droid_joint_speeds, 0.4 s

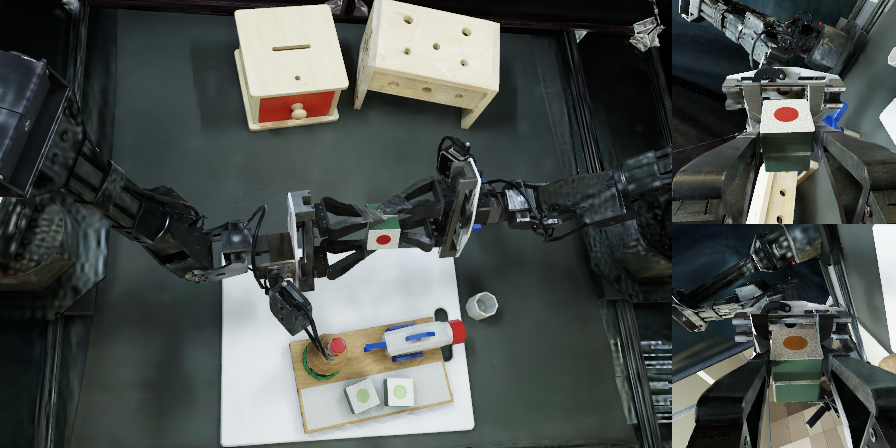R joints 0 6 50 -1 -52 114, -12 5 178, -3 99 -10, -39 -10 -92, 36. L joints -14 9 55 -20 -71 75, -30 20 183, 8 -99 6, -41 -9 -91, 36. Camera -252 200 863, 32 -18 -93, -6 -98 17

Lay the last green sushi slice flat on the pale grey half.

[0.00, 0.00, -0.01, 0.00, 0.01, 0.00, 0.60, 0.00, -0.07, 0.19, 0.02, -0.12, -0.05, 0.59]
